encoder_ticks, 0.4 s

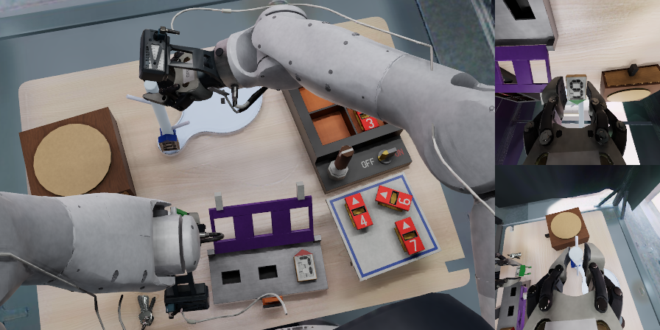R joints 18 -87 -56 -61 23 -37 -7, 550 113 243, 17 85 -50, 98 -19 0, 22. L joints -35 -82 61 -123 89 -24 -10, 341 115 116, 27 -5 -96, 10 100 -2, 37. Camera 128 39 1029, 32 -7 -95, -21 -98 0
2251,1053,1406,1350,2308,1626,1972,22,1649,1116,2737,654,3058,1775,1935,37

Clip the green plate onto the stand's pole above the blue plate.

2251,1053,1406,1350,2308,1626,1972,0,1676,1131,2788,628,3098,1802,1693,0
